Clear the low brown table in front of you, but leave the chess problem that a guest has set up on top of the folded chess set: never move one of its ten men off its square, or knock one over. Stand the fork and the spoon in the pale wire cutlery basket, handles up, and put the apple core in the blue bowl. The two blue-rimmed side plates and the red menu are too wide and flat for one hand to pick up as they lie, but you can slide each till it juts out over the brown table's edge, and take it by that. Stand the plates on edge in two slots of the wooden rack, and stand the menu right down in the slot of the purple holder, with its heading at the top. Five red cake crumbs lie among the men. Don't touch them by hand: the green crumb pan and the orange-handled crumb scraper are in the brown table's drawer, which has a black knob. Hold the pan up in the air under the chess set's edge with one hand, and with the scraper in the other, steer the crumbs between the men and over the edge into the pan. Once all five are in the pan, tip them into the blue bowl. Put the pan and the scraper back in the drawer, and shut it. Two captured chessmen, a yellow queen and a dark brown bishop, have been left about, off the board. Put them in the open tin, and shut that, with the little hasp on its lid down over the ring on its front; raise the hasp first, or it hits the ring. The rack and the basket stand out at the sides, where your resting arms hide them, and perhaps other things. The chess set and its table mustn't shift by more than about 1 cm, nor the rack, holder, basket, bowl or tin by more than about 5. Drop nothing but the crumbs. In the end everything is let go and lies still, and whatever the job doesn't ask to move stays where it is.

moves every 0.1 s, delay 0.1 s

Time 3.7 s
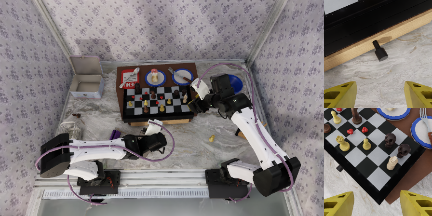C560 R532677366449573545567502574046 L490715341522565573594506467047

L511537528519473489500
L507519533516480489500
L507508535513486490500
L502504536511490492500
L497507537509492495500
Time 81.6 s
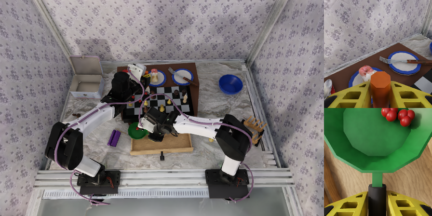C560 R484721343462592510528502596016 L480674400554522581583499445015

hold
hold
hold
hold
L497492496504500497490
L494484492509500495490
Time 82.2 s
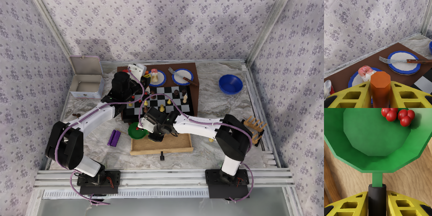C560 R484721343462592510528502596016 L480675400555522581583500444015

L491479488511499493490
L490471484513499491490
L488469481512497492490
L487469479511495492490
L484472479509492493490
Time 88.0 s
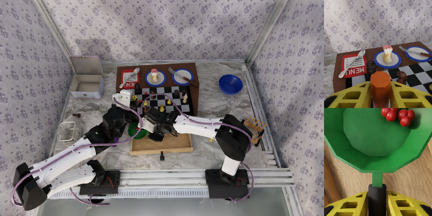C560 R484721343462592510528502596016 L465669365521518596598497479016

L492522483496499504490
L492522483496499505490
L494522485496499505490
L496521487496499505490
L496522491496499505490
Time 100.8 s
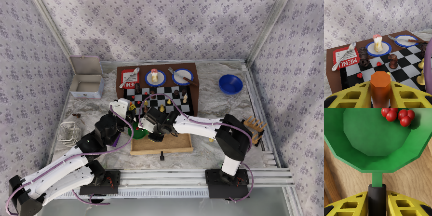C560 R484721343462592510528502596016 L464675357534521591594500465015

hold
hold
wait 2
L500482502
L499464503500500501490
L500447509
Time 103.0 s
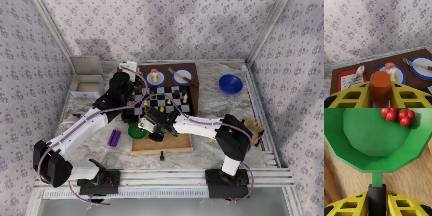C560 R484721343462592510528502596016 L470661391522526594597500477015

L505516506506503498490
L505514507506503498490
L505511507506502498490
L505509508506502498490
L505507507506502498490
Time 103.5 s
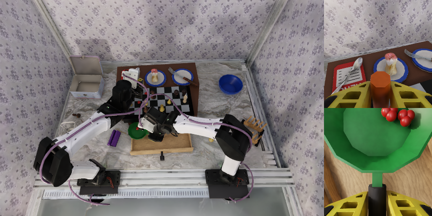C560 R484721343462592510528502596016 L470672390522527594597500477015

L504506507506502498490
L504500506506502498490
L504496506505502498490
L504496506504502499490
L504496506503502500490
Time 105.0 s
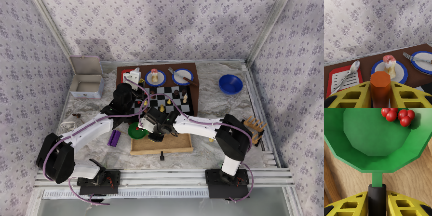C560 R484721343462592510528502596016 L471675392525521595597500475015

L500501494
L499501492
L498500490
L500500500
hold
hold
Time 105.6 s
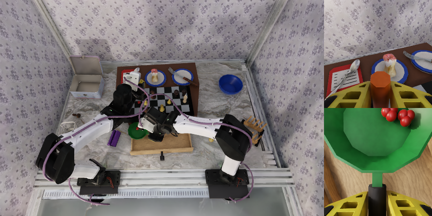C560 R484721343462592510528502596016 L471675392525521595597500475015

hold
L501499496500500500490
L500500500
L500500500
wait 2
L500499498
L499498497
L498497496
L498497494
L498497492
L497497490
L497497489
L496497487
L496497486499500500490
L495498485
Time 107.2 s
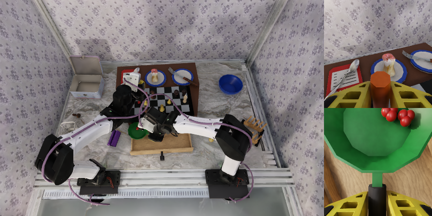C560 R484721343462592510528502596016 L471675391525521594597500474015

L495499488
L494502487
L493504487497498501490
L494504487497498501490
L494502487497498501490
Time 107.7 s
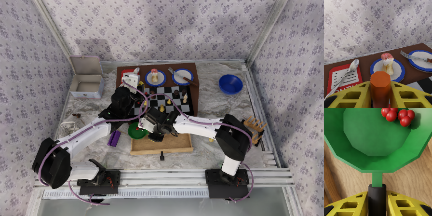C560 R484721343462592510528502596016 L471674388526520594596500473015

L493502486498498501490
L493504487497498501490
L493504486497498501490
L493503486498498501490
L494504487
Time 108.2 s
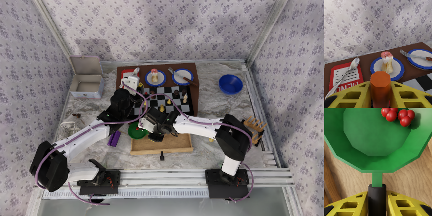C560 R484721343462592510528502596016 L470674385526520594596500473015

L493504487498498500490
L493503487497498500490
L494503488497498500490
L494502487497498500490
L494504487497498500490
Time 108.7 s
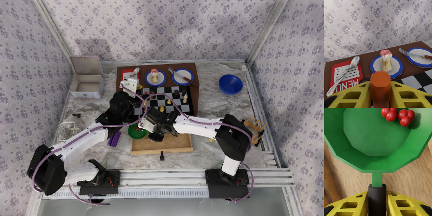C560 R484721343462592510528502596016 L470674383526520594596500473015

L493505488497498501490
L493505487497498501490
L493505486497498500490
L493505488497498500490
L493505487497498500490
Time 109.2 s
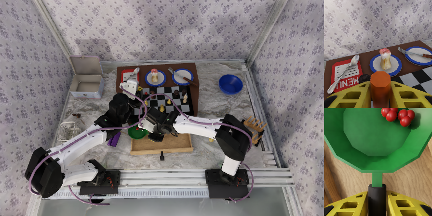C560 R484721343462592510528502596016 L470673380526520594596500473015

L493506487497498501490
L494506488497498501490
L493505488497498501490
L492505487497497500490
L493506488497498500490
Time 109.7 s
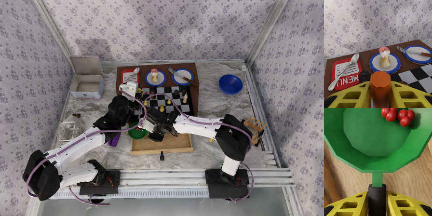C560 R484721343462592510528502596016 L469673377526520594596500473015

L493506487497498500490
L492506487497498501490
L493507488497498501490
L493507488497497501490
L493507488497497501490
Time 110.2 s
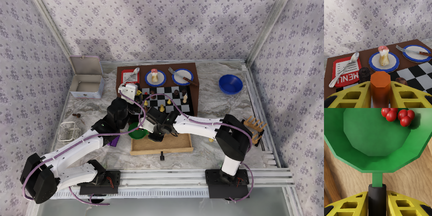C560 R484721343462592510528502596016 L469673375527519594596500473015

L493507489497497501490
L491507488497498501490
L491507487497498501490
L492507488497498501490
L493507488497498501490
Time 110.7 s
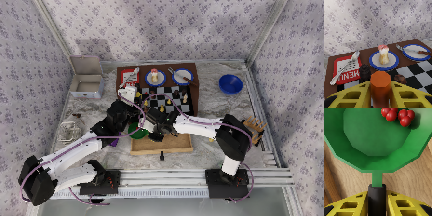C560 R484721343462592510528502596016 L469673372526519595596500473015

L493508488496497501490
L492508489496497501490
L492508488497497501490
L491507488497497501490
L492507489497498501490
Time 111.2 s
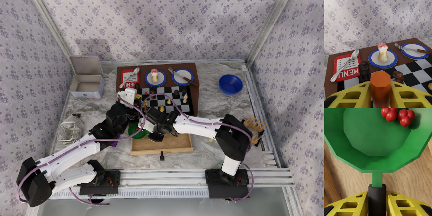C560 R484721343462592510528502596016 L469673369526519595596500473015

L491507489497498501490
L491508488497497501490
L492508489497498502490
L492508488497498502490
L491508488497497501490
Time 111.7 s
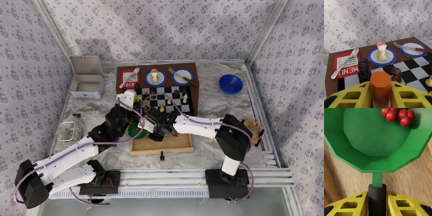C560 R484721343462592510528502596016 L469673366527519594596500473015

L492508489497497501490
L492508489497497501490
L491508489497497502490
L491508490497497502490
L491508489497497502490
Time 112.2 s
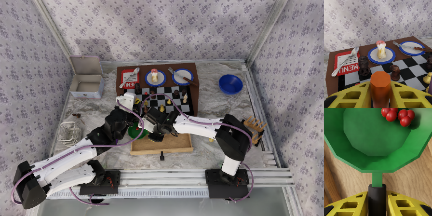C560 R484721343462592510528502596016 L468673364526519594596499473015

L490509489497497502490
L491509490497498502490
L490509490497497502490
L491509489497497502490
L492509490497497502490
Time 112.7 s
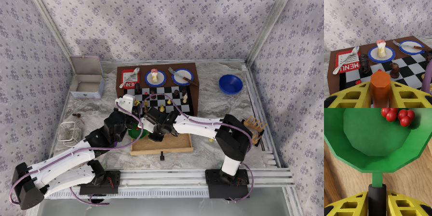C560 R484721343462592510528502596016 L468673361526519595596499473015

L491509490497497502490
L491508489497497502490
L492508490497498502490
L492508493497498502490
L491509496497497502490
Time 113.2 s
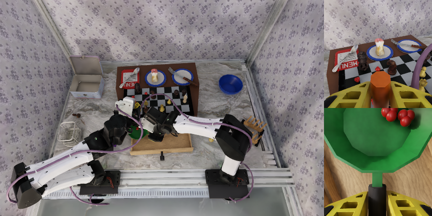C560 R484721343462592510528502596016 L468672358527519594596499473015

L491509496497497502490
L491509496497497502490
L492509496497498502490
L493507497498498502490
L496505498
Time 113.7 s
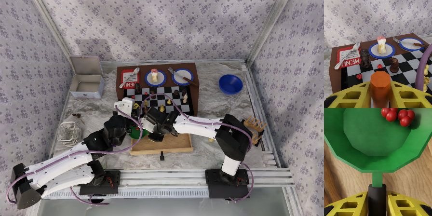C560 R484721343462592510528502596016 L467674358525521595597499474015

L498503499
hold
hold
hold
hold
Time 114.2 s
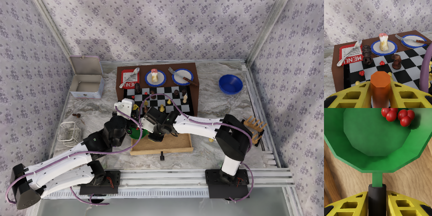C560 R484721343462592510528502596016 L466675357524523595597501476015

hold
L500482503
L500464505500501500490
L506453518501505499490
L513448529502510498490
L519463541501515500490
L527474545500520502490
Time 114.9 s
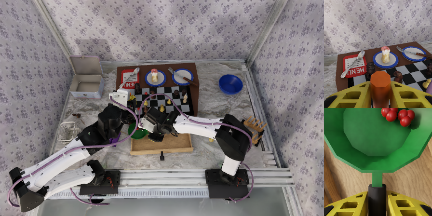C560 R484721343462592510528502596016 L465662363524520595597498476015

L535479547501524501490
L539475546504526499490
L542470545507528496490
L543466547510528495490
L540468545510525495490
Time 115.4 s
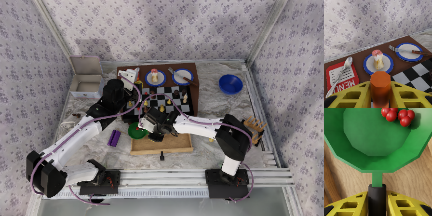C560 R484721343462592510528502596016 L472664384539531587591499459015

L536470542510523496490
L529472533510517496490
L523473528511513496490
L519477523510509496490
L516478524510507496490
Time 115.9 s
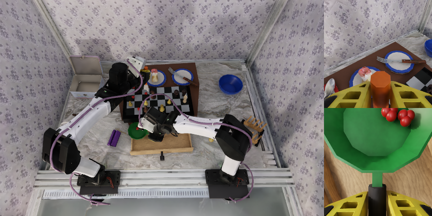C560 R484721343462592510528502596016 L481664398554530578583498444015

L512485520510505496490
L509492516510504497490
L507499511509504497490
L505510509508504498490
L505519508506504499490
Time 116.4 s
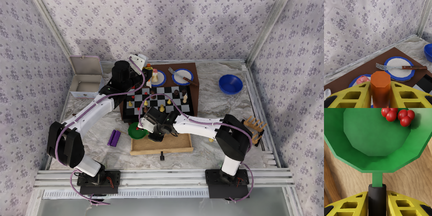C560 R484721343462592510528502596016 L483665402556526578582498442015

L505520508506504499490
L504515508506504498490
L504510507506504498490
L504501507507503498490
L504496507507503498490
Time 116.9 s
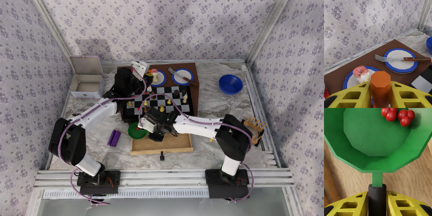C560 R484721343462592510528502596016 L483675402557527578581498442015

L504495506506503498490
L504496506505503499490
L504497506504503499490
L503498506504503499490
L503497505504503499490
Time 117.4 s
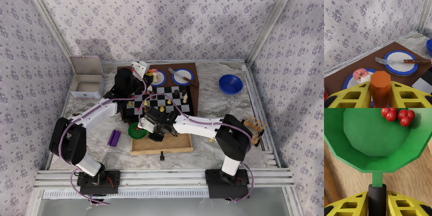C560 R484721343462592510528502596016 L484675403557525578581499441015

L502495503504502499490
L502496501
L501498500
hold
hold
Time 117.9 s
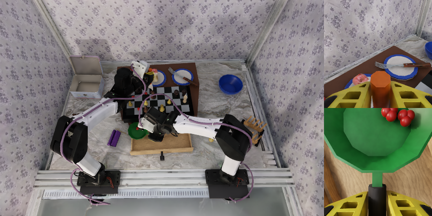C560 R484721343462592510528502596016 L484674404559521578579500439015

L499503500
L499503500
L499503500
L499502500
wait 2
L500502498
L500502495
L500501494
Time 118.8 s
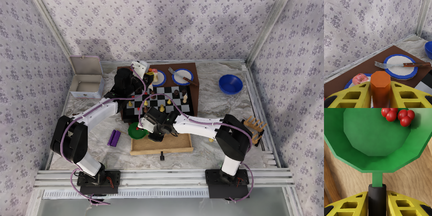C560 R484721343462592510528502596016 L484675403559521578579500439015

L499498493499500500490
L500500500500500500490
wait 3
L501498497
L502498495
L500497494
L499497492
L495497492
L493497491499499501490
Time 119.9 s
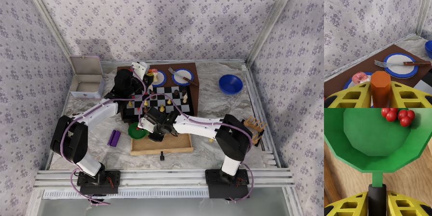C560 R484721343462592510528502596016 L484675403559521578579500439015

L492497490
L492497489
L490497488
L490498488
L491498489
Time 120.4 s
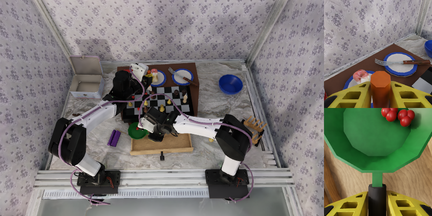C560 R484721343462592510528502596016 L482675401559521578580500440015

L492498489
L492499488
L492499488
L492499488
L492499488
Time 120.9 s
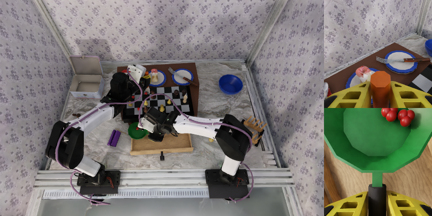C560 R484721343462592510528502596016 L480675399559520578580500440015

L500500500500500500490
L500500500
hold
hold
hold
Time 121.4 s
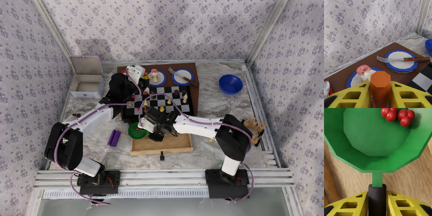C560 R484721343462592510528502596016 L479675399559520579580501440015

L503499501
L506499501
L508498503
L508498505499500500490
L500500500500500500490
L500500500
hold
L502500498
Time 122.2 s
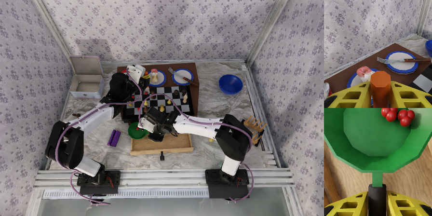C560 R484721343462592510528502596016 L480675400559520579580501440015

L503499496
L504498494
L502497493
L501496492499501500490
L498496491
L495496490499500500490
L495496490
L494496489
L494497488498500500490
L495497488
L494497488498499500490
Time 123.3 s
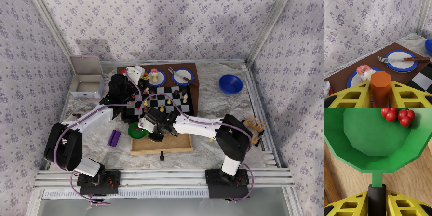C560 R484721343462592510528502596016 L479675398559520579580501440015

L493497488
L493497489
L493497488498498501490
L493497488498497501490
L493498488498497501490
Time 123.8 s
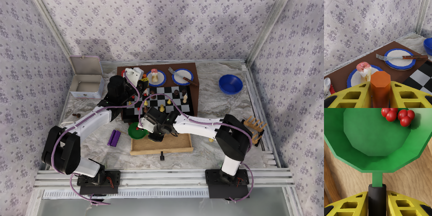C560 R484721343462592510528502596016 L478675395559520579580501440015

L491497489498496500490
L490497490498495500490
L490497491498495500490
L490498490498494500490
L491498489498493500490
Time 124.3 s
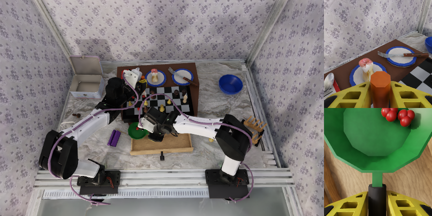C560 R484721343462592510528502596016 L476675393556521580582501442015

L492498490498494500490
L491498490498492500490
L490498490498490499490
L490498490498490499490
L489498491498489499490
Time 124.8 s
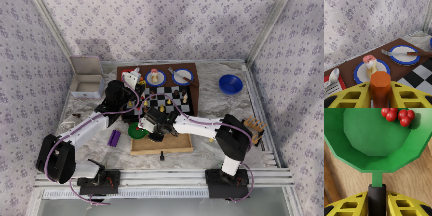C560 R484721343462592510528502596016 L474675391551521583585502447015

L488498491498486499490
L489498492498488499490
L488498491498487499490
L486498492498485499490
L488498492499487499490
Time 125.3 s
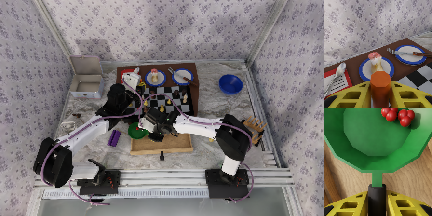C560 R484721343462592510528502596016 L473675389542522588590501457015

L488499491499488499490
L486499490499488499490
L488499490499490499490
L489499489498491499490
L490499489498492499490
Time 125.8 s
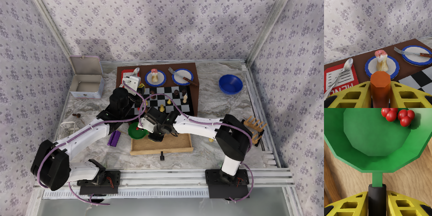C560 R484721343462592510528502596016 L472675386533521592594501466015

L491499489498493499490
L491499488499494499490
L491499488499495499490
L491499489499495499490
L492500488499496499490
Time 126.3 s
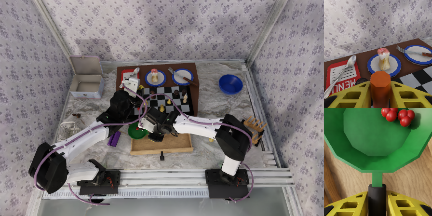C560 R484721343462592510528502596016 L471676384529521593595501470015

L492500488499496499490
L493500488498496499490
L493500488498496499490
L493500488498497499490
L493500488499497500490
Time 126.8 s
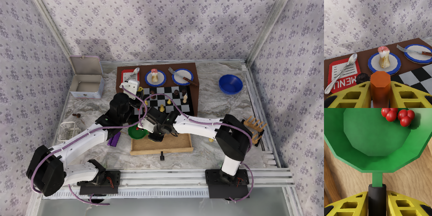C560 R484721343462592510528502596016 L470676381528521594596501471015

L493500488499497500490
L493501487498497500490
L493501489498497500490
L493501488498497500490
L493501487499497499490
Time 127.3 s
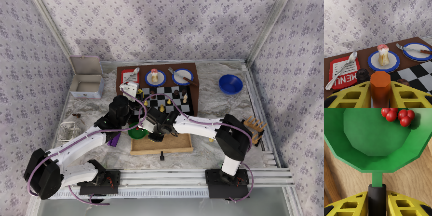C560 R484721343462592510528502596016 L470676378528521594596501471015

L493501488499497499490
L492501488498497499490
L493501488498497500490
L493501489498497500490
L493501488499497500490
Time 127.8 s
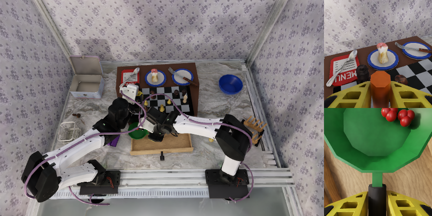C560 R484721343462592510528502596016 L470676375528521594596501471015

L492501488499497500490
L492501489499497500490
L492501489498497500490
L492502488498497499490
L492501489498497499490
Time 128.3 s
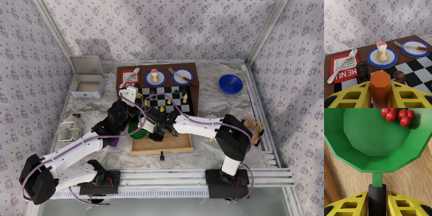C560 R484721343462592510528502596016 L470676372528521594596501471015

L492501488499497499490
L492501488499497500490
L492502489499497500490
L492502489498496500490
L491502489498496500490
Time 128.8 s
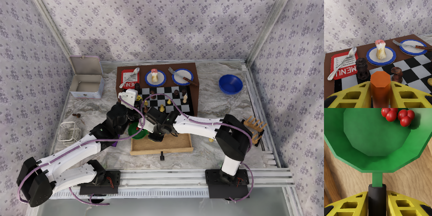C560 R484721343462592510528502596016 L469676369528521594596501471015

L492502490498497500490
L490502489498497500490
L490502489499497500490
L491502489499497500490
L492502489499497500490
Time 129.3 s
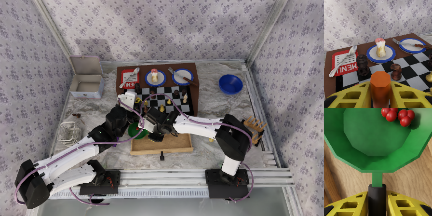C560 R484721343462592510528502596016 L469676366528521594596500471015

L491502489498496500490
L491502490498496500490
L490502490498496500490
L490502490499496500490
L491502490499497500490
